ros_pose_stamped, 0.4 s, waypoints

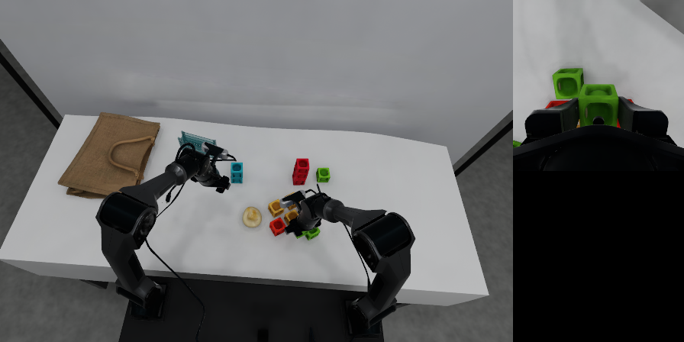R 251 -139 106, 5 4 -100, -51 86 1, 44. L 359 164 175, 24 -9 -97, 36 93 0, 66. Camera -121 2 1101, 50 2 -86, 7 -100 2
right_pose: {position: {x: 0.2507, y: -0.1392, z: 0.1057}, orientation: {x: -0.265, y: 0.964, z: 0.011, w: 0.029}}
right_gripper: {position: 0.0438}
left_pose: {position: {x: 0.3593, y: 0.1640, z: 0.1746}, orientation: {x: 0.180, y: 0.975, z: -0.021, w: 0.127}}
left_gripper: {position: 0.0663}

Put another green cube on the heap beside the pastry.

right_pose: {position: {x: 0.2358, y: -0.1312, z: 0.0656}, orientation: {x: -0.274, y: 0.961, z: 0.012, w: 0.028}}
right_gripper: {position: 0.0282}
left_pose: {position: {x: 0.3593, y: 0.1640, z: 0.1747}, orientation: {x: 0.180, y: 0.975, z: -0.021, w: 0.127}}
left_gripper: {position: 0.0672}
